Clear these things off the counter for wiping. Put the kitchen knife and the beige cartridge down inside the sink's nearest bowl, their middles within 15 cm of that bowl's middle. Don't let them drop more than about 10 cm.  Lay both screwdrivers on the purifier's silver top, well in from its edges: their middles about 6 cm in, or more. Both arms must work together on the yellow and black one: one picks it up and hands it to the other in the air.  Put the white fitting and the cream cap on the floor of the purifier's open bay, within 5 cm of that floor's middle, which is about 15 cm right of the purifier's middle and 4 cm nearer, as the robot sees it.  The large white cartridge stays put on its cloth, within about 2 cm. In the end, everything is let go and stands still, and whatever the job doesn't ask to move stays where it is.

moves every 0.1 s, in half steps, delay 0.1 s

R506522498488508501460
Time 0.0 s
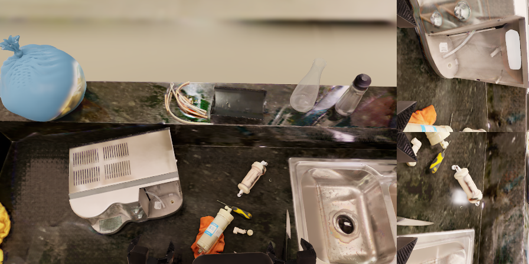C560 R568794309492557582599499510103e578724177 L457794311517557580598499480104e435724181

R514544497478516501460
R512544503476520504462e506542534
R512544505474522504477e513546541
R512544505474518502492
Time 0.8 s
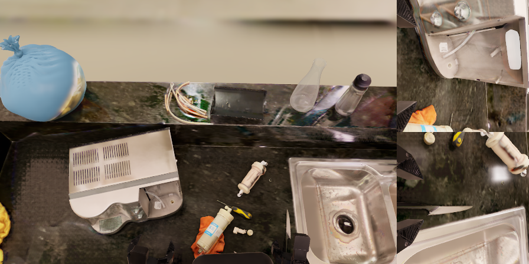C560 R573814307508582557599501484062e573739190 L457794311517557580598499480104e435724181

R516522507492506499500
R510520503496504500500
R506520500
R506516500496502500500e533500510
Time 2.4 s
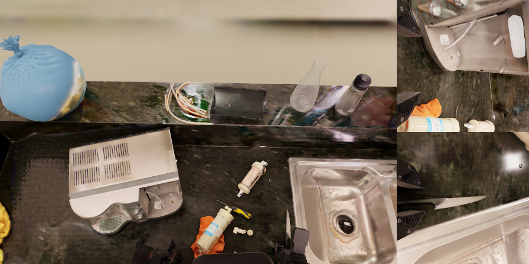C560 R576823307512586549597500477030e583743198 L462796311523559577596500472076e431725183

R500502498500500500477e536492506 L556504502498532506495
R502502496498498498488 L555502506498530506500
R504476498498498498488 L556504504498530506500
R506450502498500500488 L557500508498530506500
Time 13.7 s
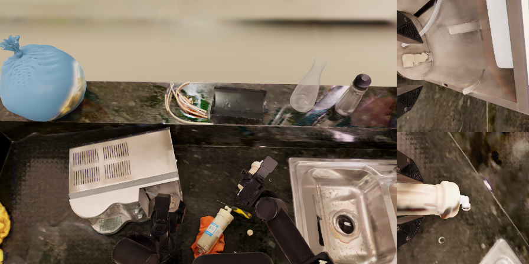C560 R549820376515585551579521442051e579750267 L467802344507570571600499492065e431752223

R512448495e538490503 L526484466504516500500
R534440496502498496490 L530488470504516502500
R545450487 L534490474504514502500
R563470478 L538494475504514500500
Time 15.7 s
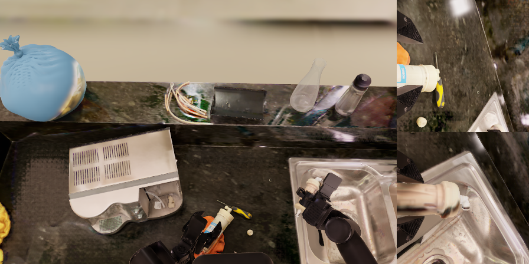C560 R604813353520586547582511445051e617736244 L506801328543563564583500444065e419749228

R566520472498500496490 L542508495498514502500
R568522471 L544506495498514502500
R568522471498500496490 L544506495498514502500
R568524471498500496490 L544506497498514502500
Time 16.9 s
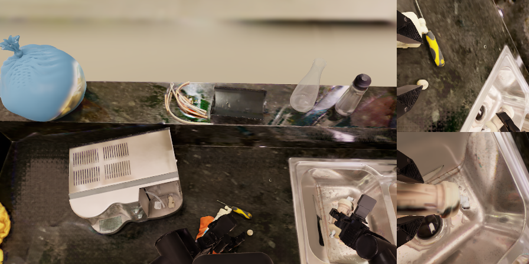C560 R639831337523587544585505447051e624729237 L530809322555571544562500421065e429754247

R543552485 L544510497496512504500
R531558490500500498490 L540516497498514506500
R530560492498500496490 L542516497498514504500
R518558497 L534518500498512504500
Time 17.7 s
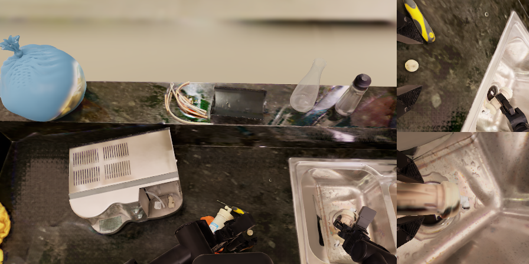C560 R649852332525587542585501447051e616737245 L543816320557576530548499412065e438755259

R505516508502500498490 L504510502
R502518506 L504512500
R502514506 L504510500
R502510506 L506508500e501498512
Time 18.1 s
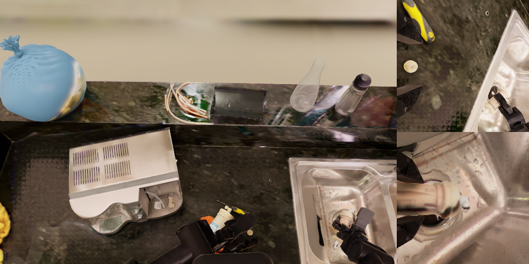C560 R649856332526587542585500447051e613739248 L544818320557576531547500412065e438755259

R504510506 L504508500e501496512
R502510506 L500510502500502502500
R502510506 L500510502
R503504508 L502504502
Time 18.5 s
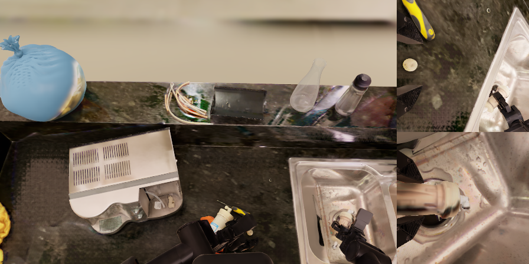C560 R649859332526587542585500447051e611740250 L544820320557576530547500412065e438754261

R504498506
R505494508
R504494506
R504494506
R504494506
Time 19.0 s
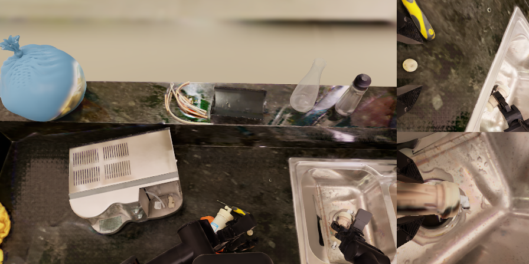C560 R649860332526587542585501447051e611740251 L545820320557576530547500412065e438754261

R504496504
R502498504
hold
hold
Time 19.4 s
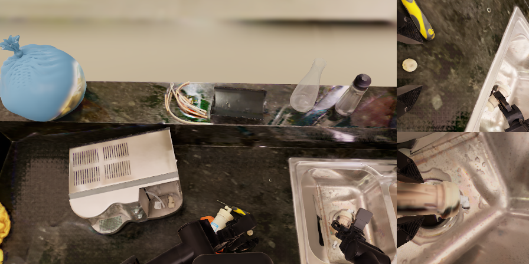C560 R650859333526587543585500447051e611740251 L545820320557576530547500412065e438754261

hold
hold
R500498500500500500536 L498512498500500500460
R498498500500500500536 L498524496500500500460
R498470498500490500533 L498522494500500502460
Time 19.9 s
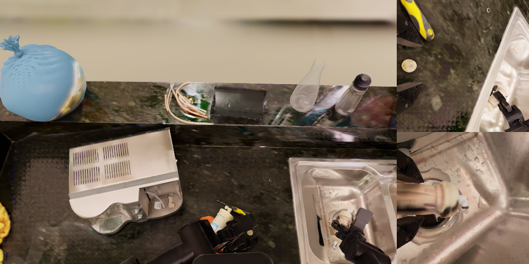C560 R650859334526586543585500447061e612739250 L545821321557576530547500412048e438754261

R498446494500482500517 L498512494498500502462
R504428494502476498506 L500502496498500500473
R497430492502476500500 L500500498500498500481
R495432490500476500500 L485484491500498500481
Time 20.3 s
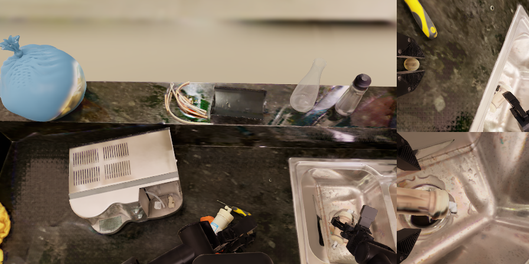C560 R649848334521586547591501458086e620733244 L545823320557577530547500412020e438754260

R497430492500474500500 L473468484500500500481
R493430492502474500500 L463460486502492496490
R493430492502476500500 L457460489504482494490
R483434491500476500500 L453464483503478492490
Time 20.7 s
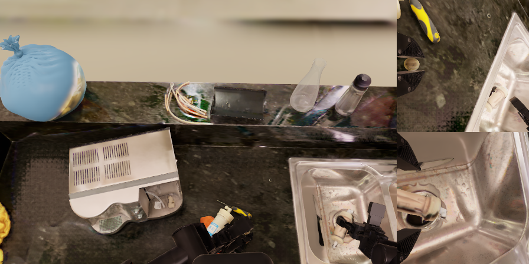C560 R648833334512585552597502474086e629721238 L540816319557575534550501413020e434754256

R478434493500476500500 L453468483503478492490
R466438494502476500500e527438486 L449472485504478494490
R459444493502476500500e523440490 L447474487504476494490
R447454491500474502500 L443478492504476494490
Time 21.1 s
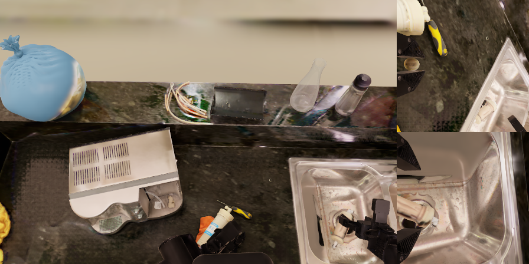C560 R643820334503584555599503490086e636708236 L531808317555570546563501422020e427754244

R441462494500474500500 L441482492504478494490
R433474494500476500500 L440484496504478496490
R427484495500476500500 L438488496502476496490
R424492497502476502500 L440490500502476496490
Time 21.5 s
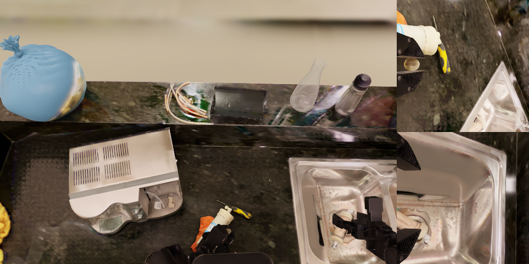C560 R632812334493583555600503508086e639698237 L520803318549566557575501434020e422751233

R422494499502474502500 L438492502502478498490
R424502499502476502500 L438494504502478498490
R424506503502476502500 L438494506502476498490
R422510501502476502500 L438498506500476500490
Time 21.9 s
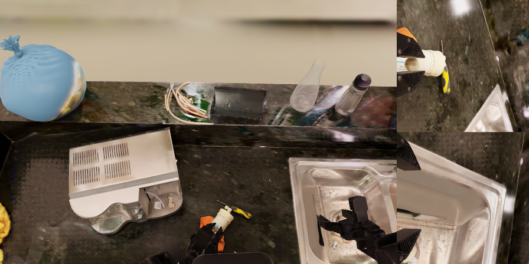C560 R617811334483582554597503525086e638699237 L508801320541563566585501447020e419748224

R422506505502478502500 L438500508500478500490
R420506505502478502500 L439498512500476500490
R420506505504476502500 L439500510500476500490
R422506505504476502500 L443498512498476498490
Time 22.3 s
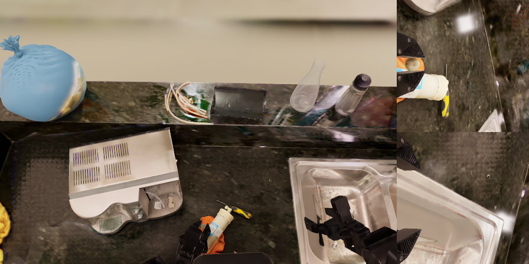C560 R602813334474581552591503541086e636706236 L496800322530563572592501461020e418745217

R424508503502476502500 L441500512496476500490
R422508505502476502500 L441498516496476500490
R422506505502478502500 L441500514496476500490
R420506505502478502500 L439500516496476500490
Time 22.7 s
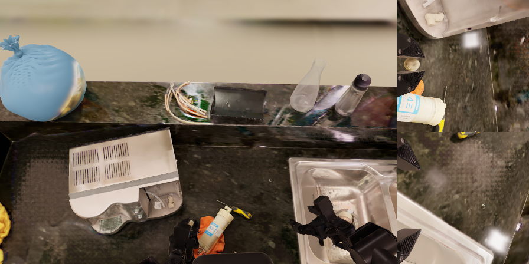C560 R588815335465580548583503556086e633713238 L485800325518564575597500477020e421745213

R420506505504476502500e477542510 L441502516496476500490
R422506505504476502500 L439502518494476500490
R422508503502476502500 L441504518492476501490
R422508503502476502500 L441504522494476500490
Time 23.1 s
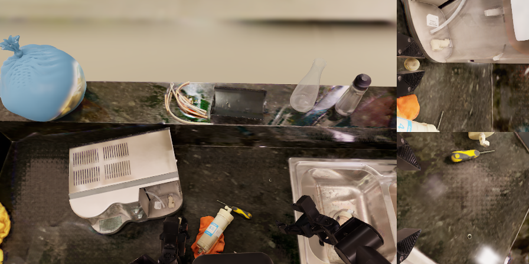C560 R573817336456579543572502569086e629721240 L473801328505568573600500493020e425746211

R424508505502478502500 L444504526494476500490
R426508505502478502500 L442510526492476501490
R424508505504476502500 L444510530494476498490
R430508505504478502500 L452516529494478498490
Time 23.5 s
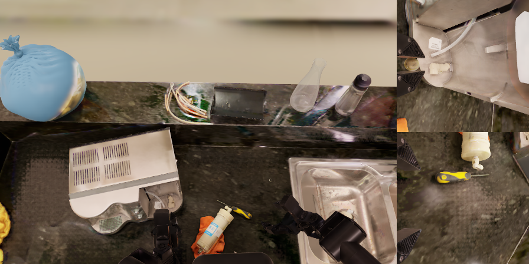C560 R558818336449578536559501581086e625727245 L463803332494572569600500509020e431749212

R440506502502482500500 L464518526494482498490e506514532
R454504503500486500500 L474516524496486498490e494510530
R472502502500492500500 L479506517500492502490
R480504503502496500500 L489508513
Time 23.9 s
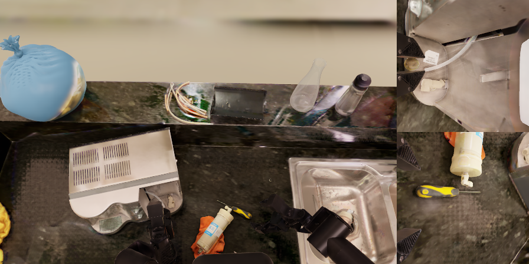C560 R547819337444577531549501587086e621731250 L456807336487574565598500520020e434751217

R478504501 L493512511
R476504500500496500500 L497514510e475498518
R480502499 L497512508e471498518
R482502499 L493510509
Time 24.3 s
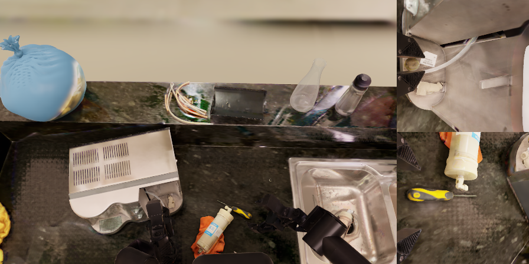C560 R543820337443577530547500588086e619733251 L455809338486574566598500521020e432752219

R484504499500498500500 L494508506
R482502499 L497508508
R484502501500496500500 L497510508
R490502501 L496504506e485498509
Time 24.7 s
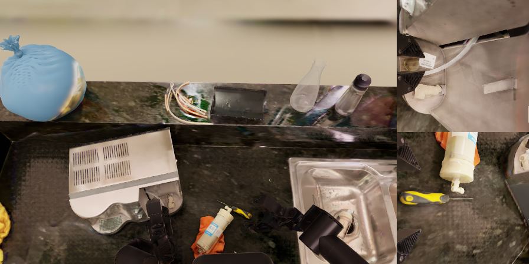C560 R540820337443577529546500589086e618734252 L454811339486574565598500521020e430752221

L498500502e484498507
hold
hold
hold
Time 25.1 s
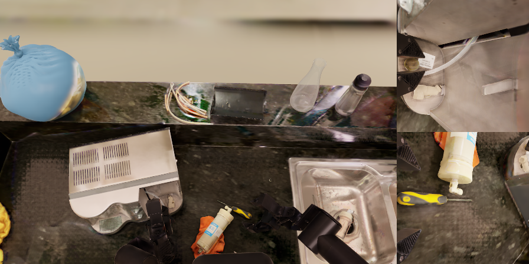C560 R539820337443577529545500589086e617734253 L454812340486574566598500521020e429751222

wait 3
R502512496500504500460 L500498500500500500523
R506522494500506500460 L500498498500500500523
R505518492500504500460 L505476484500500500521
R504506498500502500460 L508456467500500500509
